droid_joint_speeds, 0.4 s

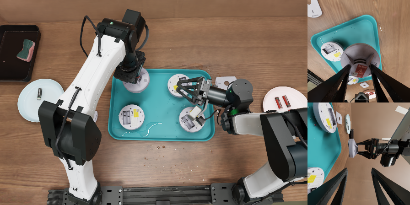R joints 8 105 30 72 -62 -98, 339 -52 168, 35 94 -2, -8 5 99, 54. L joints -21 119 111 -78 2 -89, 389 101 159, 5 -6 -100, 93 -35 7, 46. Camera 63 35 809, 33 0 -94, -3 -100 -1

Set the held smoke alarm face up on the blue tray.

[-0.16, -0.14, -0.08, -0.02, -0.17, 0.03, 0.41, -0.03, 0.18, -0.45, 0.58, -0.01, 0.00, 0.99]
